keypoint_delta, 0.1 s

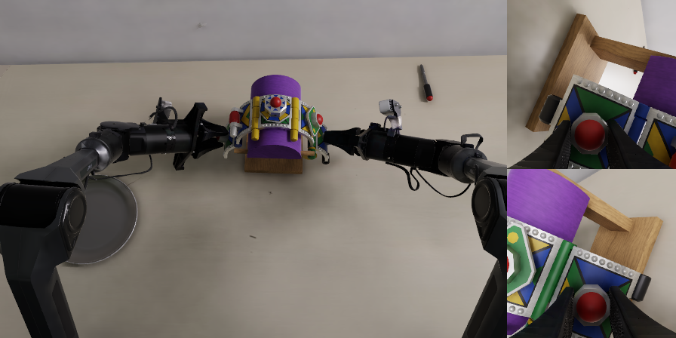R 145 770 434, -85 34 40, 49 80 36, 26. L -94 776 442, 80 51 32, 39 -84 37, 26. Camera 872, -2 90 43, 100 3 0

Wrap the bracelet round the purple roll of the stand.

R500500500512520509487479491 L500500500490522490510478509
